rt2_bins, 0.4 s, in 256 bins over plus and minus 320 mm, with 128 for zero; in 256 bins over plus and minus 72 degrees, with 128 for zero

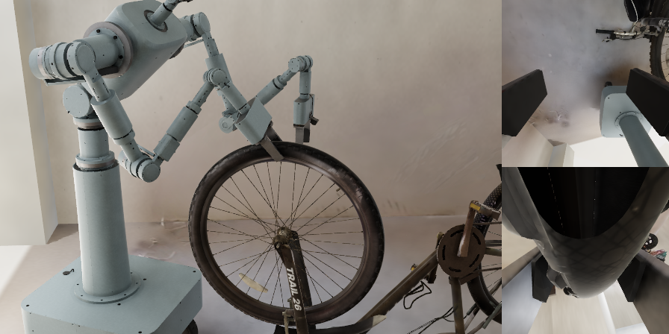R 485 2 980, 56 25 -79, -9 97 24, 48. L 450 405 887, -1 0 -100, 1 -100 0, 88. Camera 1006 -1674 1570, -32 88 -34, 94 35 0

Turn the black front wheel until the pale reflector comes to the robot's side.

0 138 129 128 127 136 128 122 128 128 128 128 128 128 4
